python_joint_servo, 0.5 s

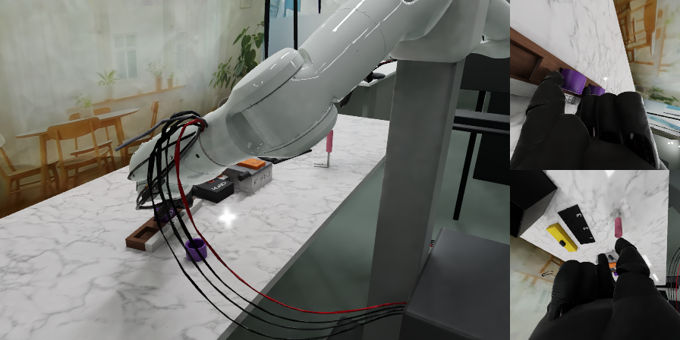R joints -141 -35 123 -130 -44 -33 19, 295 -265 195, -12 38 -92, -93 -37 -3, 32, tips 1 -116 201, 1 -160 200, -9 -122 125, 3 -126 100, 12 -121 79. L joints 63 -30 -36 -73 136 2 47, 479 313 46, 62 10 -78, 17 -99 1, 49, tips -33 108 221, -26 168 203, -22 125 120, -8 126 111, 4 126 102. Camera -162 904 496, 50 -77 -39, -84 -54 -1
right.servo_j([-2.467, -0.616, 2.152, -2.269, -0.771, -0.570, 0.340])
right.gripper.move(0.032)
right.move_thumb(0.001, -0.116, 0.201)
right.move_index(0.001, -0.160, 0.200)
right.move_middle(-0.009, -0.122, 0.125)
right.move_ring(0.003, -0.126, 0.100)
right.move_little(0.012, -0.121, 0.079)
left.servo_j([1.108, -0.531, -0.626, -1.277, 2.374, 0.038, 0.816])
left.gripper.move(0.049)
left.move_thumb(-0.033, 0.108, 0.221)
left.move_index(-0.026, 0.168, 0.203)
left.move_middle(-0.022, 0.125, 0.120)
left.move_ring(-0.008, 0.126, 0.111)
left.move_little(0.004, 0.126, 0.102)

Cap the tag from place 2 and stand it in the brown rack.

right.gripper.move(0.034)
right.move_thumb(0.002, -0.116, 0.201)
right.move_index(0.001, -0.160, 0.199)
left.servo_j([1.116, -0.403, -0.657, -1.456, 2.308, -0.042, 0.787])
left.gripper.move(0.052)
left.move_thumb(-0.032, 0.109, 0.221)
left.move_index(-0.025, 0.167, 0.203)
